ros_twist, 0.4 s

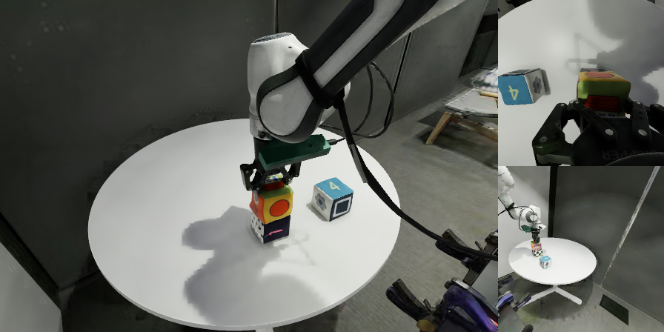R 572 223 139, 0 -1 -100, 25 97 -1, 68. Camera 197 529 549, 69 -45 -56, -57 -82 -5

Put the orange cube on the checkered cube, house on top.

twist: {linear: {x: -0.004, y: -0.001, z: 0.012}, angular: {x: 0.01, y: 0.00, z: 0.02}}
gripper: {position: 0.088}
